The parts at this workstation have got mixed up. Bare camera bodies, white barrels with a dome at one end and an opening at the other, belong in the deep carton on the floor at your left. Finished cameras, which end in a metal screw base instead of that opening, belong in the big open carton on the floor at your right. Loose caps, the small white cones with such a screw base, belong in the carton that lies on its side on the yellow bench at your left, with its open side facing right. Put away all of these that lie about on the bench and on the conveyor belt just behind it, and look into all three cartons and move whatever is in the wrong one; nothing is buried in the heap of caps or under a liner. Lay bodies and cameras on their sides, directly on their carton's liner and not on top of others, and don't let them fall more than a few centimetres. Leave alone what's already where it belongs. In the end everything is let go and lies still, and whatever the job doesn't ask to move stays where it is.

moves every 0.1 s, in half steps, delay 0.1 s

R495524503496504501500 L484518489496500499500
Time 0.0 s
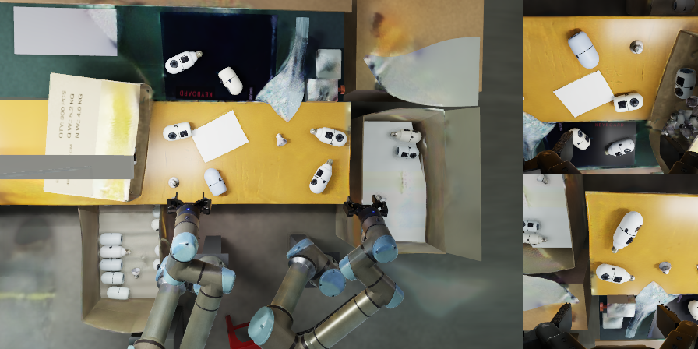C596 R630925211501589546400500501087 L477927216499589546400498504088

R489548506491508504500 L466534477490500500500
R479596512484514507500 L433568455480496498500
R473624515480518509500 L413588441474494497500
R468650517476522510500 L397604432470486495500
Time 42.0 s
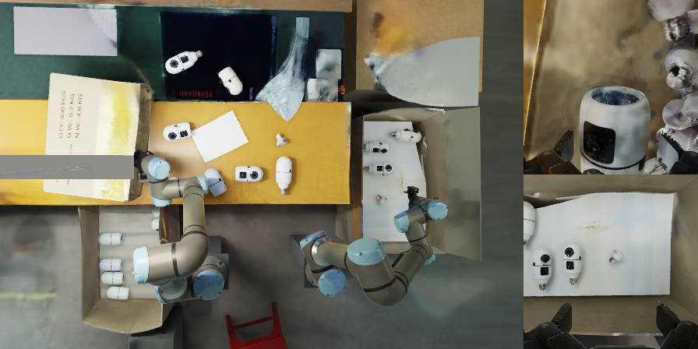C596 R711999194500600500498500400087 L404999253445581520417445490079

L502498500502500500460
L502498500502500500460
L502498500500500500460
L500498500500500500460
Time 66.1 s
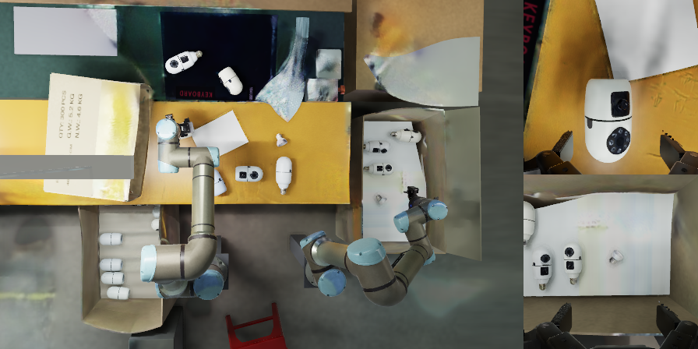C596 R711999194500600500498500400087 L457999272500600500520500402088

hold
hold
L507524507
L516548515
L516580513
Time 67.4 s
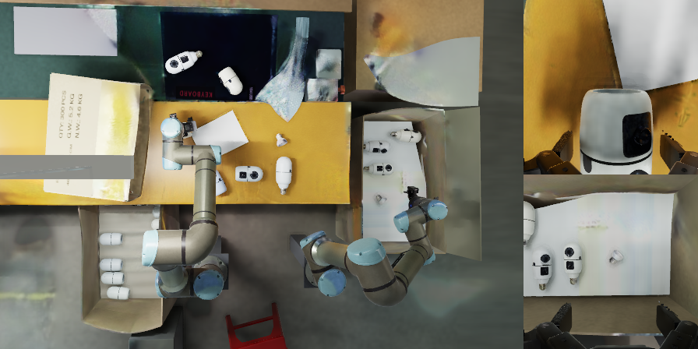C596 R711999194500600500498500400087 L459999274500600500520500402088

L500500498500498500460
L502500498500500500460
L502498500500500500460
L502498500500500500460
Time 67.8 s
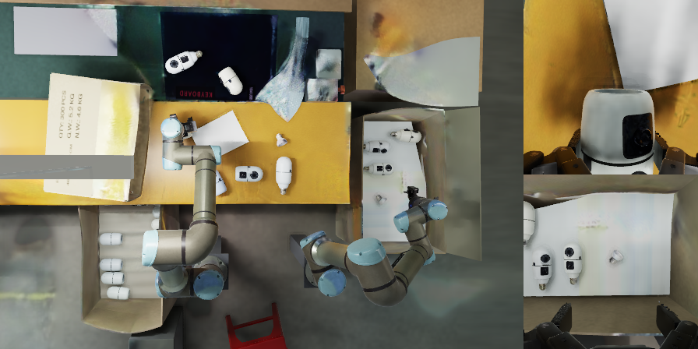C596 R711999194500600500498500400087 L459999274500600500521500402069

L500498500500500500460
L500498500500500500460
hold
L500472498
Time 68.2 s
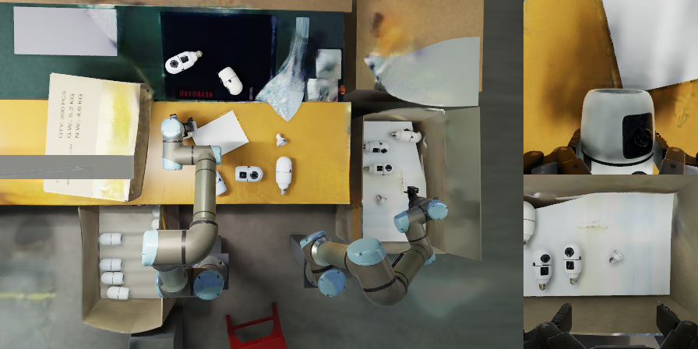C596 R711999194500600500498500400087 L459999274500600499521499402069

L499448496502502500490
L490422464502508500490
L484420434500516500490
L472436387500516500490
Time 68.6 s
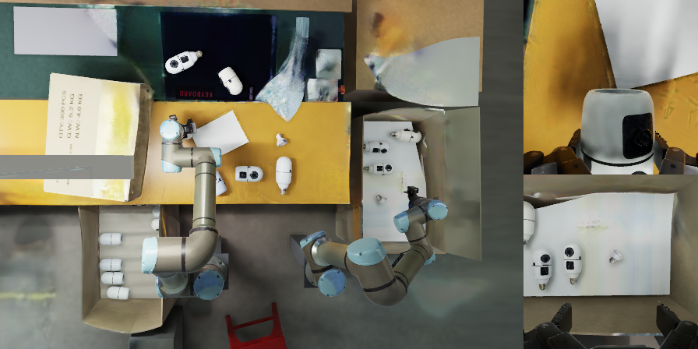C596 R711999194500600500498500400087 L459999270500600500518500402069

L467454368500514500490
L463480347500506500490
L463490345
L464504341
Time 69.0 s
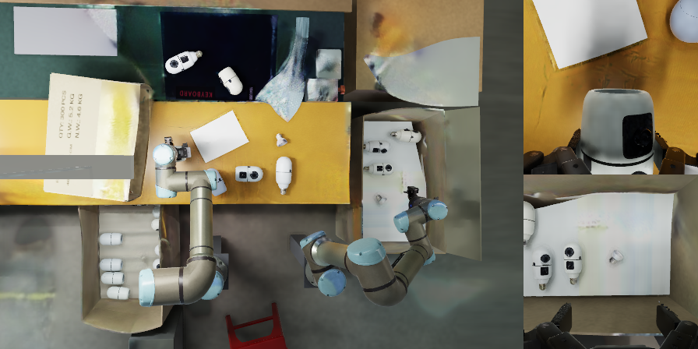C596 R711999194500600500498500400087 L453999246500600500510500401069

L464508343
L461516345
L459520344
L452528349
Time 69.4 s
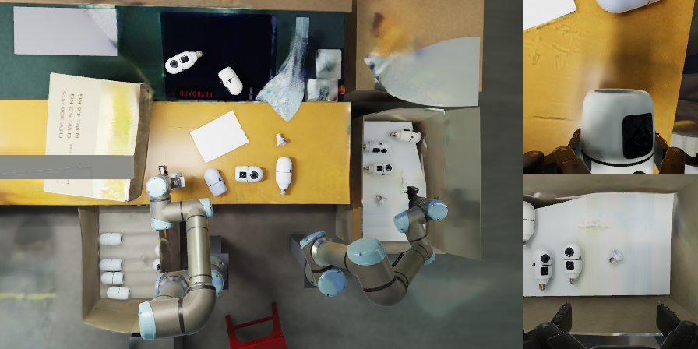C596 R711999194500600500498500400087 L446999218500600500511500401069

L446534352
L429548363
L422558372
L405576395500502500490
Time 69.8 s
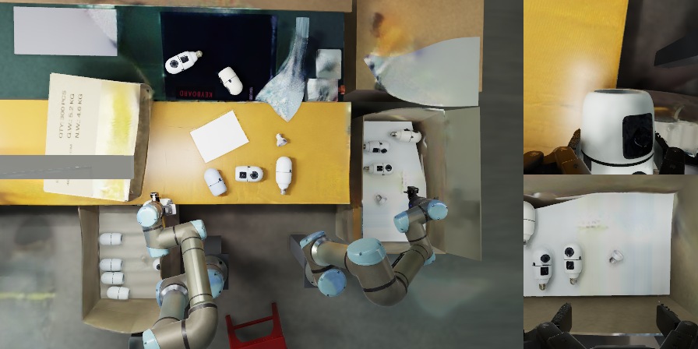C596 R711999194500600500498500400087 L436999191500600500511500401069

L398588410500504500490
L393602428500506500490
L398608433498506500490
L406618436
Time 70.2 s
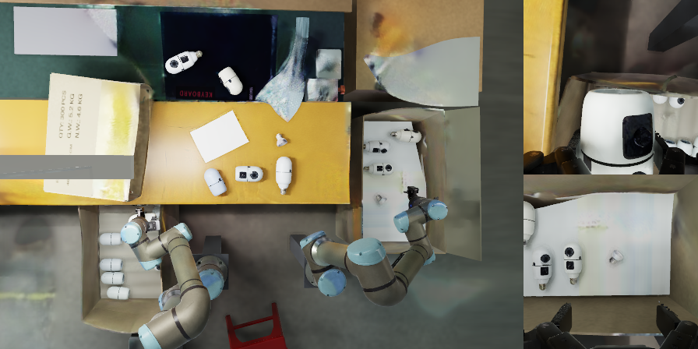C596 R711999194500600500498500400087 L418999176500600501508501400069

L412620437500506500490
L420628437
L426630436500506500490
L433636435498504500490
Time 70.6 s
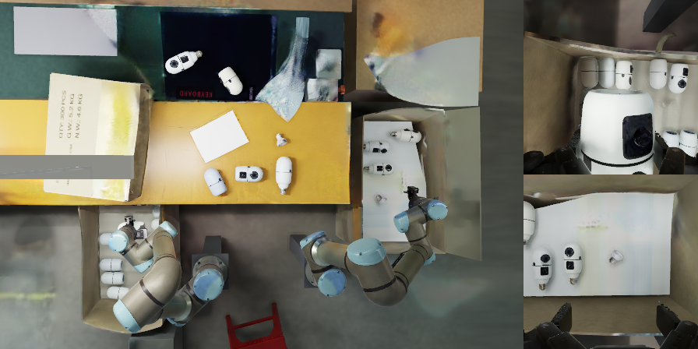C596 R711999194500600500498500400087 L402999165500600501504501400069

L437636436498506500490
L437640444
L435642454500504500490
L430644473500504500490
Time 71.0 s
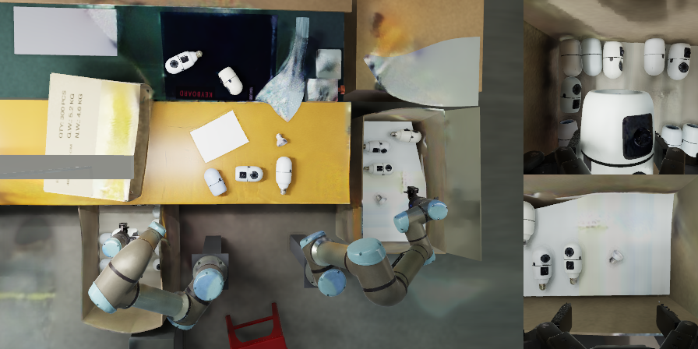C596 R711999194500600500498500400087 L390999154500600500502500400069

L425642486
L419638510500504500490
L415636521
L413630541
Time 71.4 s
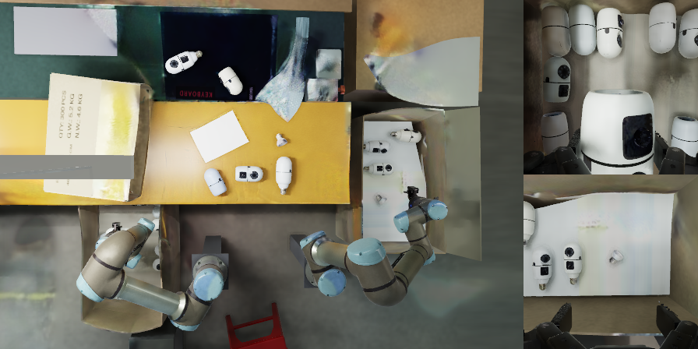C596 R711999194500600500498500400087 L376999153499600500499500400069

L414624549
L432594549
L450570540
L478534520
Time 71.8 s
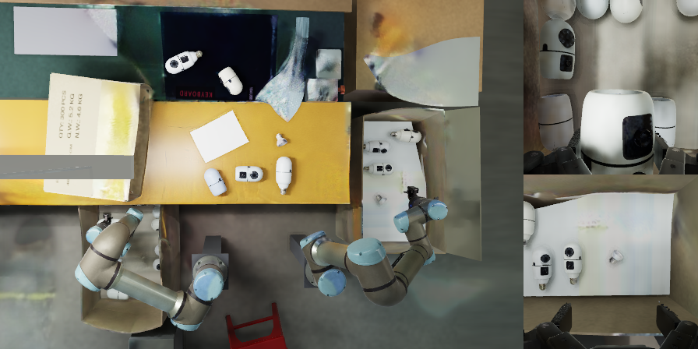C596 R711999194500600500498500400087 L361999162499600500499500400069

L491518506
L502504498
L502504498
L502504498
L502504498
hold
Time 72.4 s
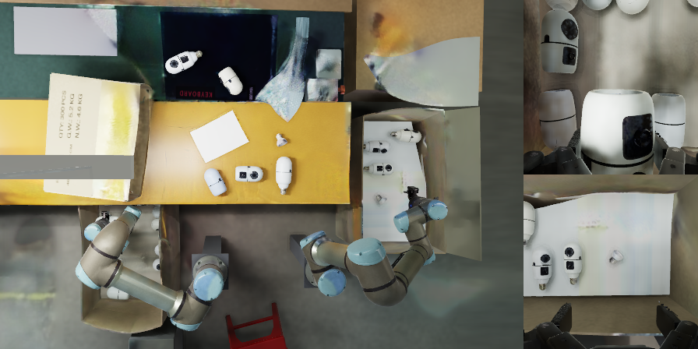C596 R711999194500600500498500400087 L359999163499600500499500400069

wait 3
L500522500
L500546500
L500588500
L500612500
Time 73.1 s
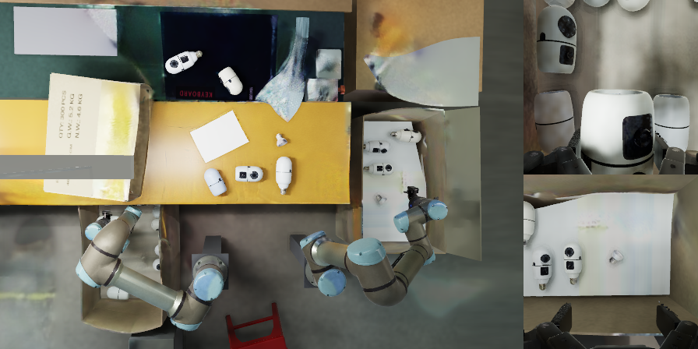C596 R711999194500600500498500400087 L359999163500600500499500400069

L500620500
L500610500
L500596500
L500590500
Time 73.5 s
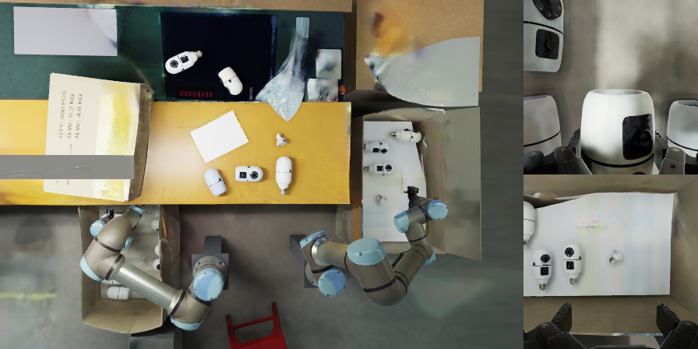C596 R711999194500600500498500400087 L359999163500600500499500400069

L502564500
L502542498
L502518500
L500510500
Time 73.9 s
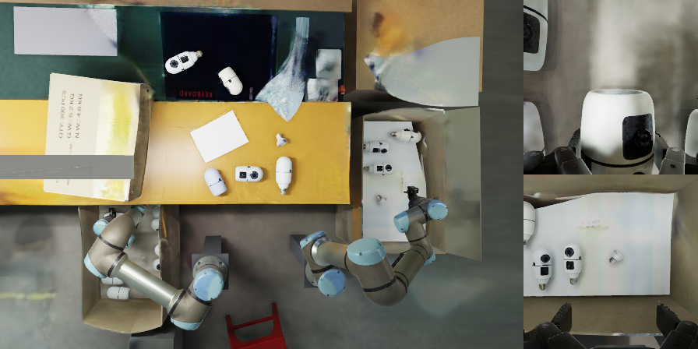C596 R711999194500600500498500400087 L359999163499600500499500400069

L500502500500500500514
L500500500500500500511
L500500500500500500511
L500500500500500500508
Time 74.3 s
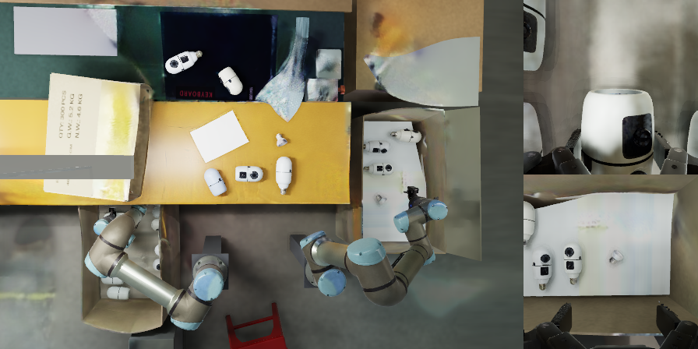C596 R711999194500600500498500400087 L359999163499600500499500400076

hold
hold
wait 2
L500472500
L500446500
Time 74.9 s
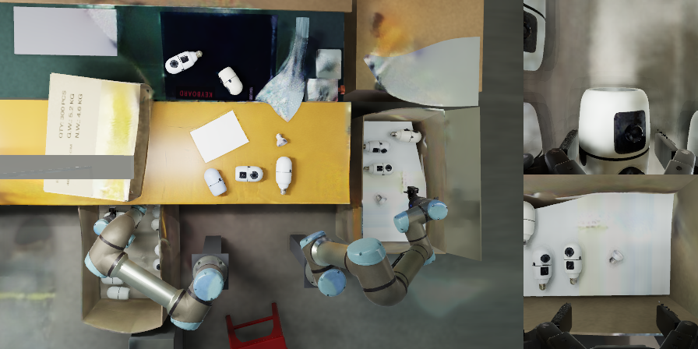C596 R711999194500600500498500400087 L359999163500600500499500400079

L509396496500504502500
L516366493500506502500
L538346483500512500500
L549350478500516498500
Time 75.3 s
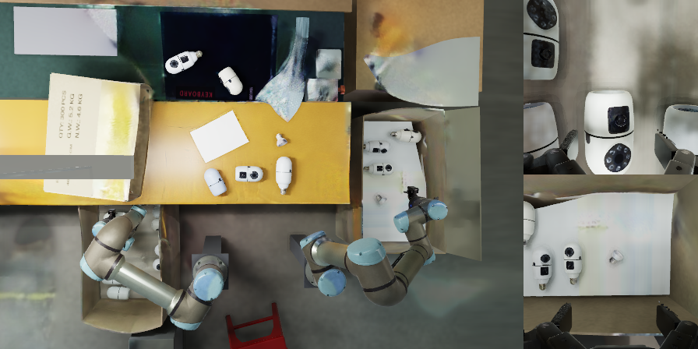C596 R711999194500600500498500400087 L362999162499600500496500400079

L559352480500518498500
L555350486500518500500
L554348494500516500500
L556348496500516500500
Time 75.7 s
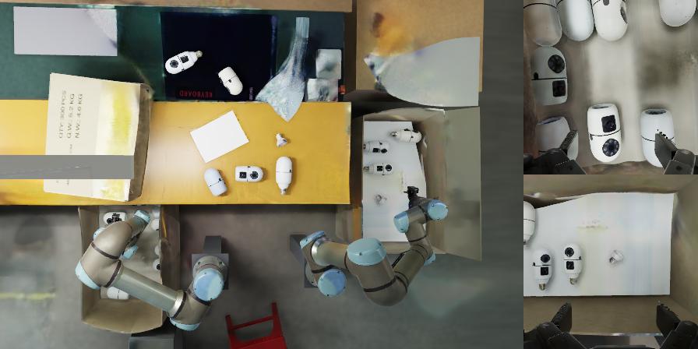C596 R711999194500600500498500400087 L372999158500600500486500401079

L555348500500514500500
L555348502500514500500
L554348506500514500500
L553348508500514502500
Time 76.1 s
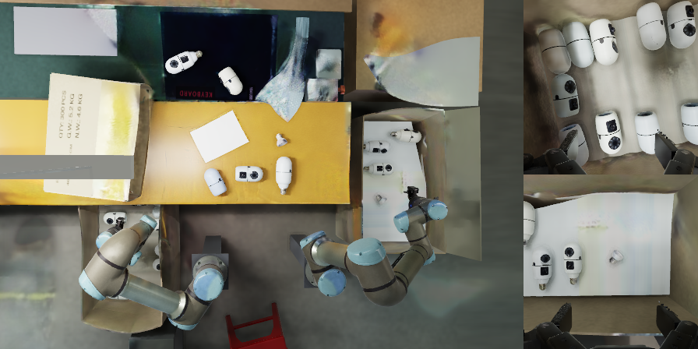C596 R711999194500600500498500400087 L382999158501600500477500403079

L559350513502516502505
L562352517502516502505
L570358527500518500506
L575362534500518500500
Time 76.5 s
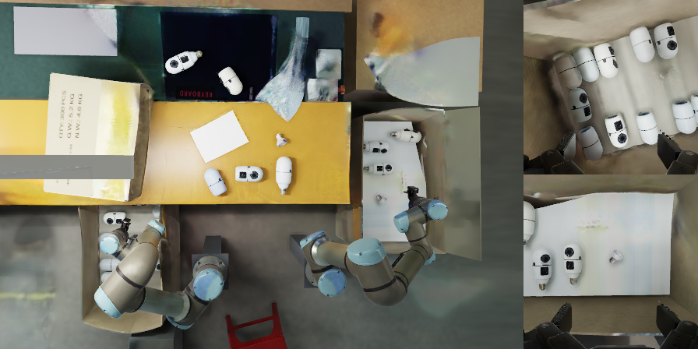C596 R711999194500600500498500400087 L393999161500600500467500405084

L583370544500520500500
L588376551500520500500
L596388562500522500500
L600396567500522500500
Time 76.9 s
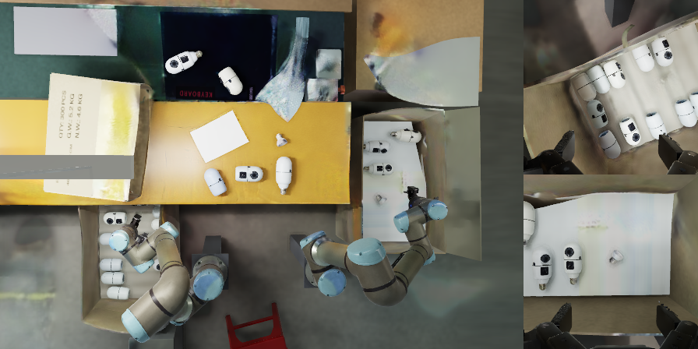C596 R711999194500600500498500400087 L408999169500600500456500410085

L606408576500524500500
L607414581500524500500
L612424586500524500500
L614428588502524500500
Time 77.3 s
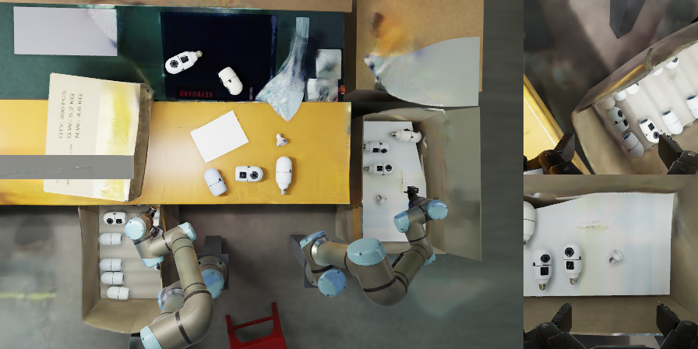C596 R711999194500600500498500400087 L427999183500600499443500418085

L621434585502526500500
L623438584500528500500
L630446579500528500500
L632454577500530500500
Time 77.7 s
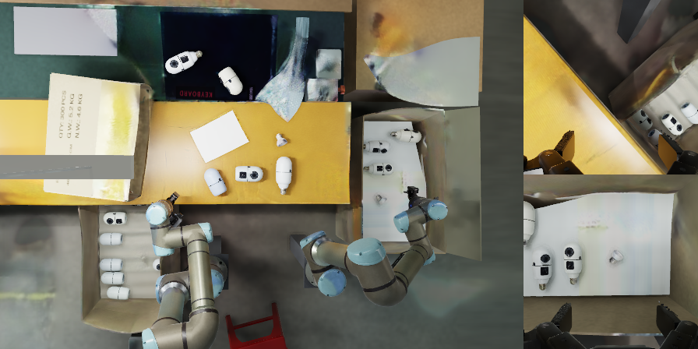C596 R711999194500600500498500400087 L449999198500600500430500428085

L640468566502530500500
L645478563500532500500
L648488556500532500500
L648490556500532500500
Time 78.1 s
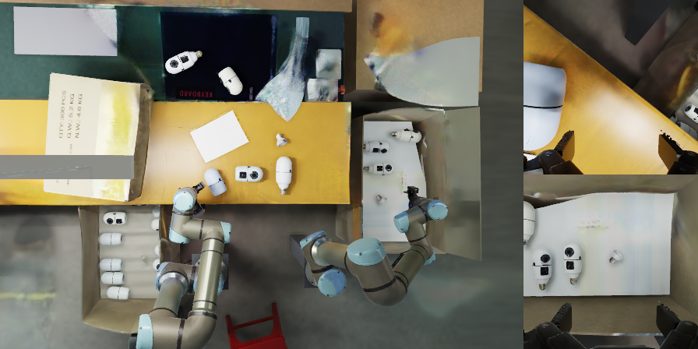C596 R711999194500600500498500400087 L475999210500600500418500443085

L619492540500524500500
L590494531500516500500
L542496514500506500500
L519498508
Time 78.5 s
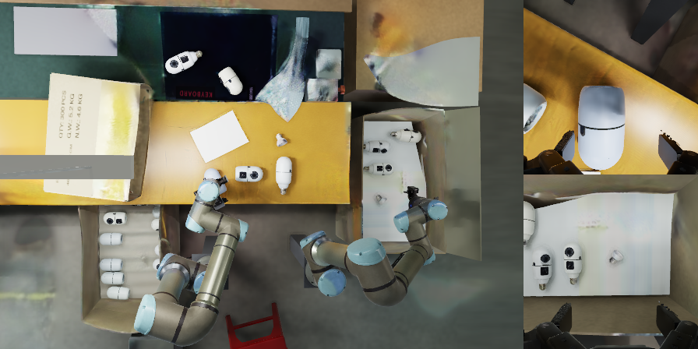C596 R711999194500600500498500400087 L495999217500600499411500455085

hold
hold
L503526505
L507552507
L505584505
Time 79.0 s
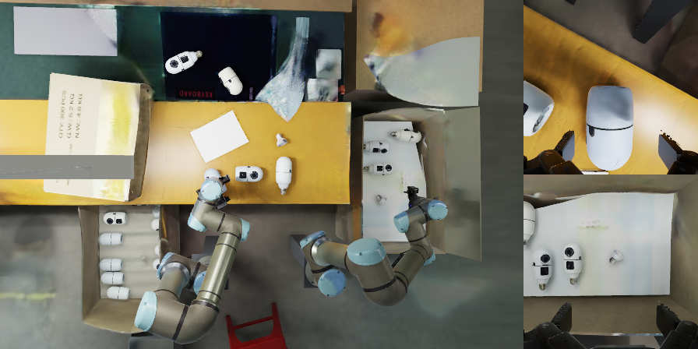C596 R711999194500600500498500400087 L496999219500600500410500456085

L504592501
L500576498
L501552496
L498524498
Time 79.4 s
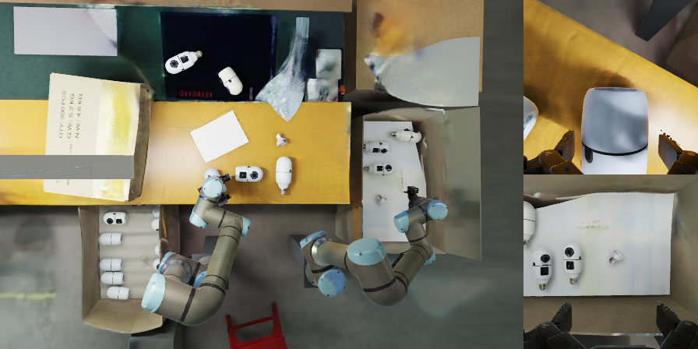C596 R711999194500600500498500400087 L497999219500600500410500456085

L498516498
L500506498
L498504498
L498500498500500500460
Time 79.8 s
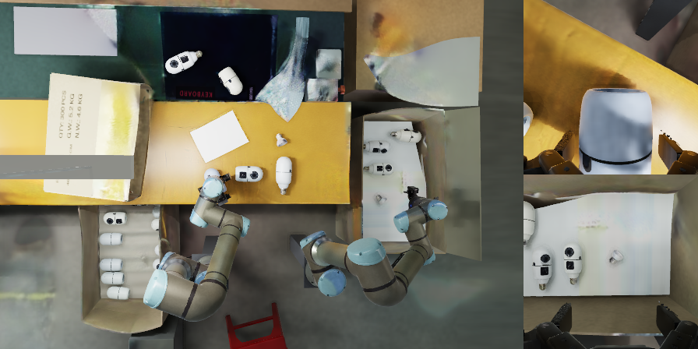C596 R711999194500600500498500400087 L497999219500600500410500456085

L498500498500500500460
L500500498500500500460
L500500498500500500460
L500500498500500500460
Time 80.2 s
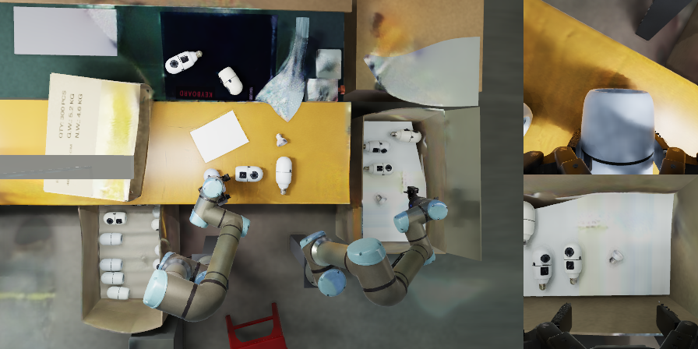C596 R711999194500600500498500400087 L497999219500600500410500456069

L500500498500500500460
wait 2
L498474500
L494448497
L467418482
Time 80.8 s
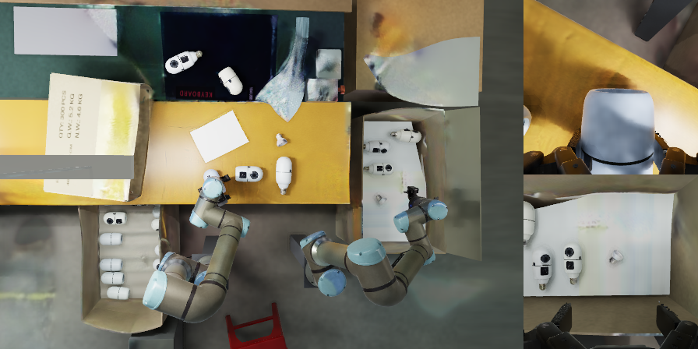C596 R711999194500600500498500400087 L497999218500600500410500456069

L439408465500496500490
L400418445500480500490
L381436438500466500490
L362464430502456500490
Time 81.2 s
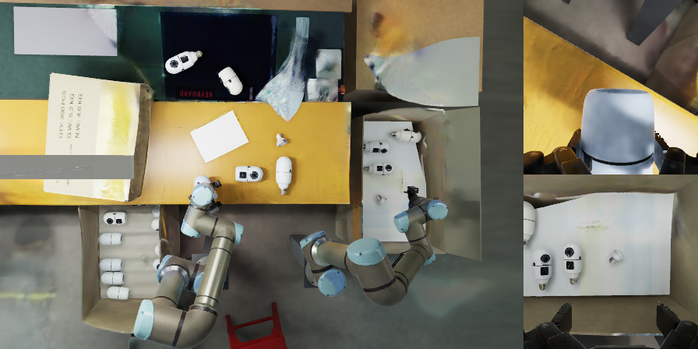C596 R711999194500600500498500400087 L484999211500600499414500450069

L361476428502454500490
L359506427500464500490
L361524428500476500490
L365550428500494500490
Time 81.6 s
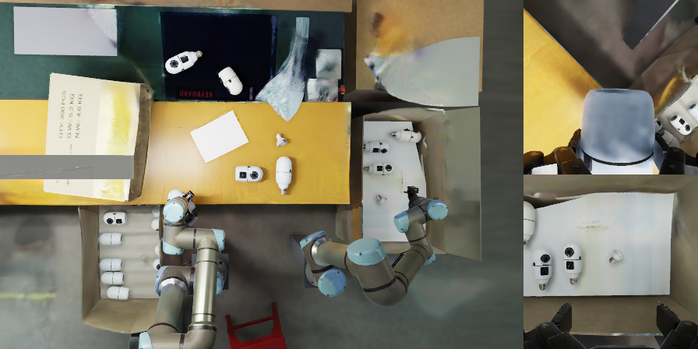C596 R711999194500600500498500400087 L459999198500600500429500430069

L369558429500502500490
L375572430500512500490
L376578433500516500490
L382586434500522500490
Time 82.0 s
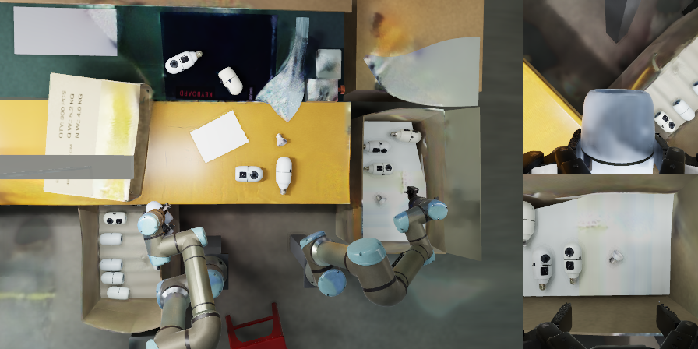C596 R711999194500600500498500400087 L436999185500600500427500431069

L384588434500522500490
L391594431500518500490
L393600430502510500490
L399606431502500500490
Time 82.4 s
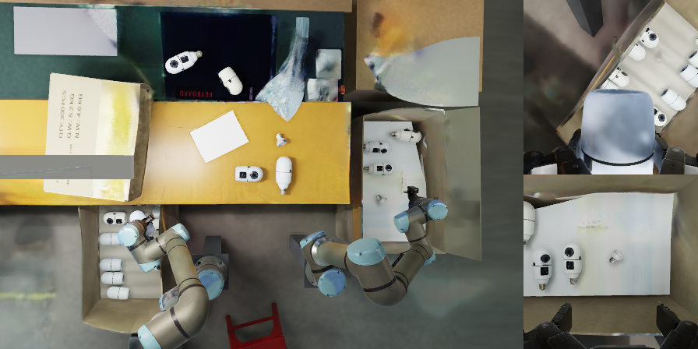C596 R711999194500600500498500400087 L415999173500600500419500441069

L405608430504494501490
L416614428504482499490
L422618425506474499490
L432624425508462499490
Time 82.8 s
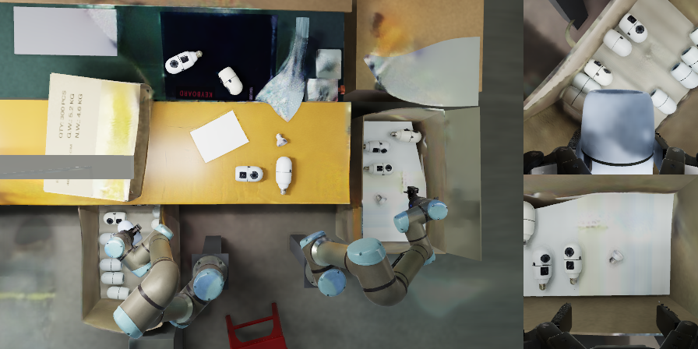C596 R711999194500600500498500400087 L399999160500600502423502436069

L441628424508454499490
L451632422509444498490
L458634421509438496490
L464636420511436496490
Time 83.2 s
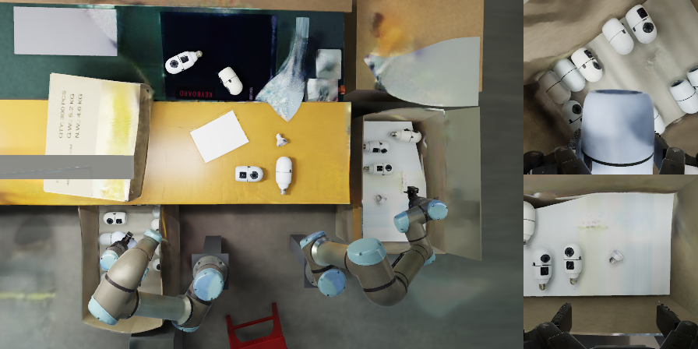C596 R711999194500600500498500400087 L389999146499600507445506416069

L468636421509438496490
L470638421509446494490
L470638421507452493490
L472638422507462495490
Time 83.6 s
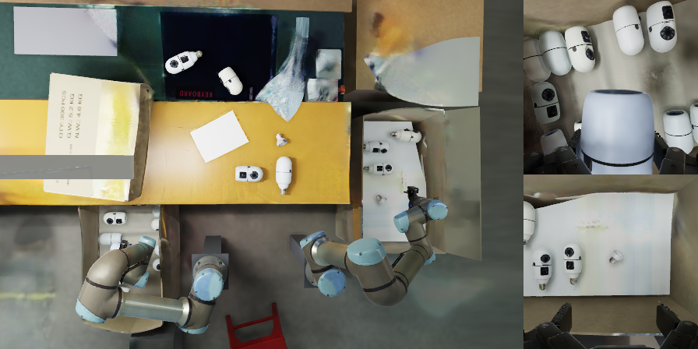C596 R711999194500600500498500400087 L383999132499599513480513403069

L476636420505468497490
L483608436502480498490
L489582451502490498490
L494540479
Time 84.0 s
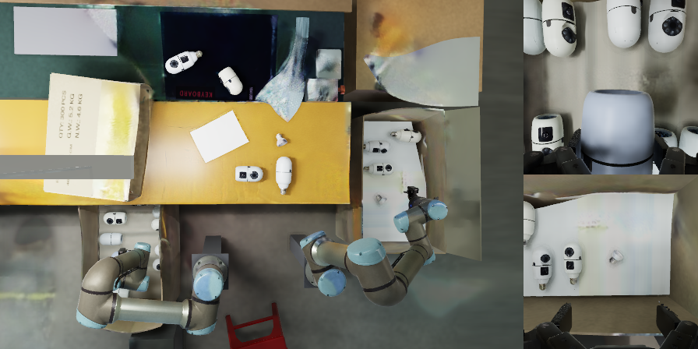C596 R711999194500600500498500400087 L379999119499599515498515401069

L498520489
hold
hold
L500524500
L500546500
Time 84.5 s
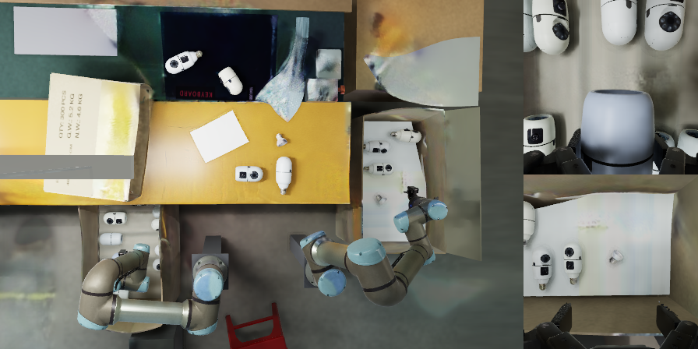C596 R711999194500600500498500400087 L379999117499599516498516401069

L498588500
L498612500
L498622500
L500612500
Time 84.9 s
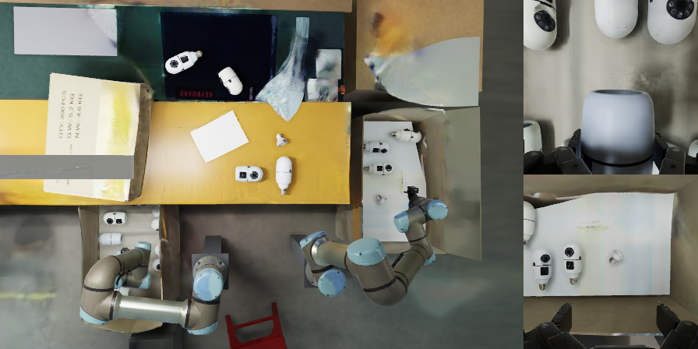C596 R711999194500600500498500400087 L378999117499599516498516401069

L500598500
L500590500
L502564500
L502544500
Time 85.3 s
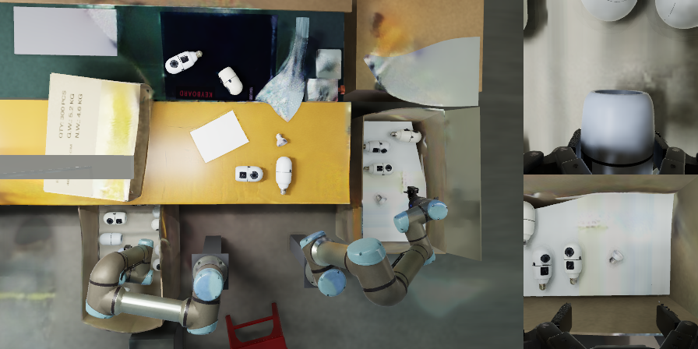C596 R711999194500600500498500400087 L378999117499599516498516401069

L502520500
L500512500
L500502500500500500514
L500500500500500500511
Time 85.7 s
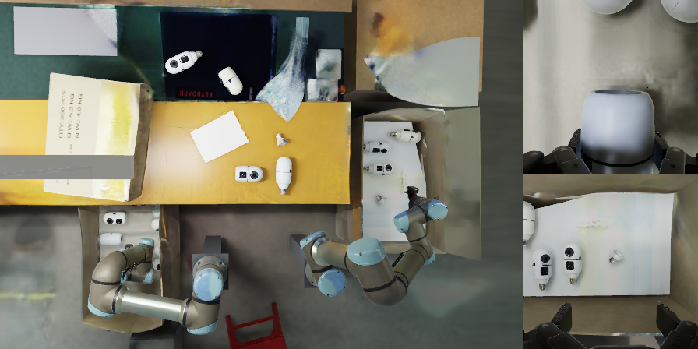C596 R711999194500600500498500400087 L379999117499599516498516401069

L500500500500500500511
L500500500500500500508
hold
hold
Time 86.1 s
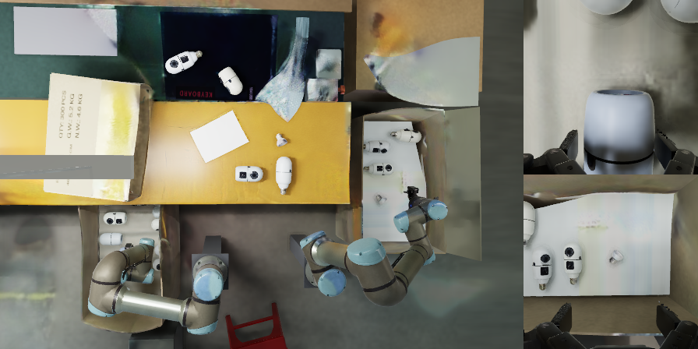C596 R711999194500600500498500400087 L379999117499599516498516401079

hold
L499474496
L499446492
L499394494
L498364500
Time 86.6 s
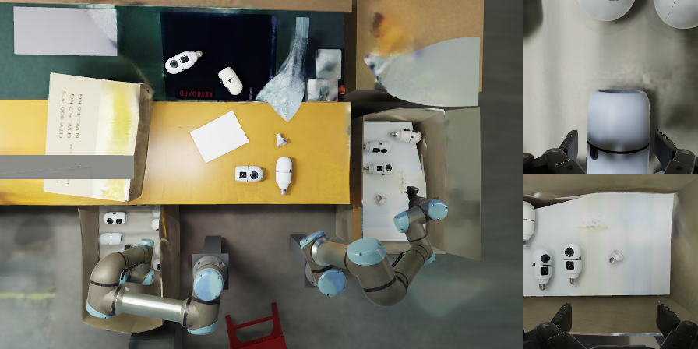C596 R711999194500600500498500400087 L379999116499599516498516401079

L501342514
L503342527
L512344545498500502500
L519348552496498501500
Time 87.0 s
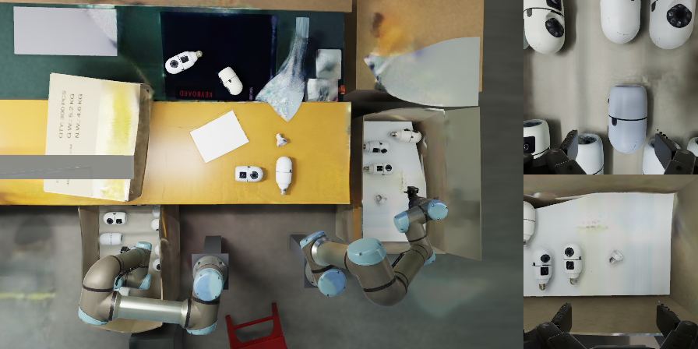C596 R711999194500600500498500400087 L380999119499599516498516401079

L527352562
L527354564496500499500
L531356567494502499500
L532358569494500499500
